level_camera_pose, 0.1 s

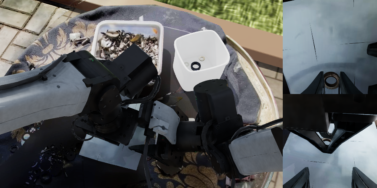R -15 682 308, -87 45 21, 19 -10 98, 49. L -66 679 316, 3 99 15, 93 3 -37, 19. Camera 699, -1 86 51, 100 1 0
R496670327413545521519490598049 L484670329503599515593503463019

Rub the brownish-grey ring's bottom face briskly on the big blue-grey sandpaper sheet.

R498677325417552520520494598050 L474672334500599513596504472013
